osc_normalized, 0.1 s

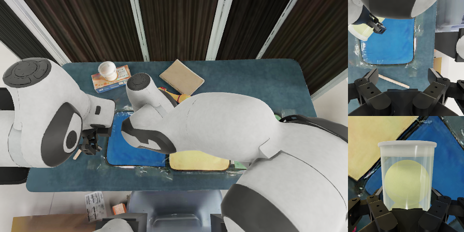R 443 128 105, -2 2 -100, -69 72 3, 70. L 330 252 315, 2 2 -100, -100 2 -1, 85. Camera 144 13 877, 41 1 -91, 1 -100 -1

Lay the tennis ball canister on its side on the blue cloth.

[-0.008, 0.015, -0.039, 0.000, 0.000, 0.000, 0.28, 0.000, 0.000, 0.000, 0.000, 0.000, 0.000, -1.00]
